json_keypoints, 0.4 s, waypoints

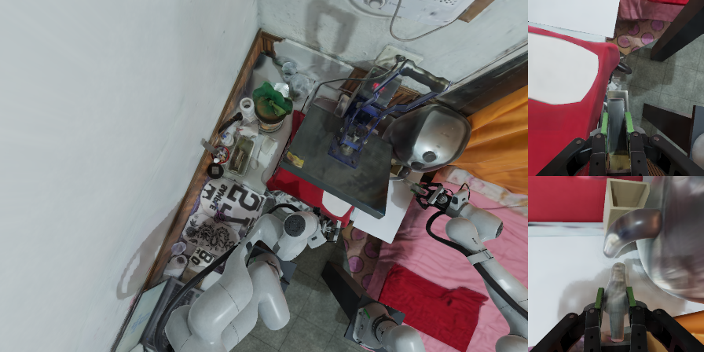R 667 -183 86, 22 61 -76, 98 -11 19, 34. L 328 208 198, 8 -41 -91, -98 -20 0, 24. Camera 377 489 1319, 3 2 -100, 41 -91 0
{"right": {"points": [641.0, -256.7, 177.6, 640.6, -180.1, 81.4, 693.2, -186.1, 91.5]}, "left": {"points": [318.5, 257.7, 307.3, 306.5, 203.8, 198.4, 350.0, 212.7, 198.3]}}

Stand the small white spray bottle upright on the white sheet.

{"right": {"points": [635.3, -226.6, 200.4, 641.4, -191.4, 85.4, 661.0, -189.4, 88.8]}, "left": {"points": [318.6, 257.7, 307.2, 318.3, 206.2, 198.3, 338.3, 210.3, 198.2]}}
